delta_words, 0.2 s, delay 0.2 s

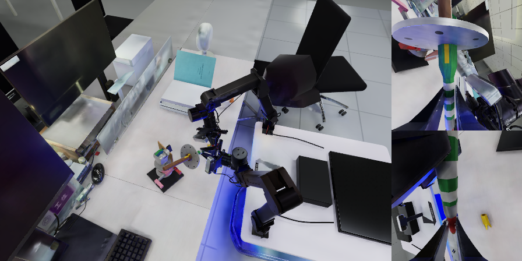R 93 892 615, 20 84 -50, -74 46 48, 13. L 30 853 549, -90 10 43, 12 -88 46, 18. Camera 1023, 0 79 62, 100 0 0

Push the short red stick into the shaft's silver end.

R left 11 up 7 near 12 tipnear 3 tipleft 3 close 13 L right 9 down 9 away 10 tipnear 2 cw 4 tipright 1 close 18
